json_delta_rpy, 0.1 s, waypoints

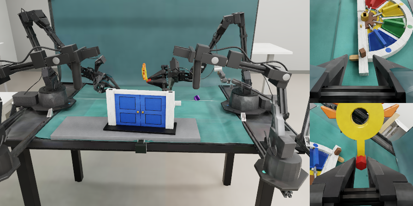R 39 -9 120, 1 99 -11, 78 6 62, 14. L 19 153 77, 3 -88 -47, -100 0 -6, 37. Camera -1175 -92 477, 93 4 -36, 5 -100 0

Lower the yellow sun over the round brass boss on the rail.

{"right": {"position": {"x": 12.8, "y": 5.3, "z": -6.7}, "rotation": {"roll": -29.9, "pitch": -22.7, "yaw": 11.6}, "grip": 0.00}, "left": {"position": {"x": -1.7, "y": 13.7, "z": -19.8}, "rotation": {"roll": 6.2, "pitch": 3.2, "yaw": 2.0}, "grip": 0.58}}
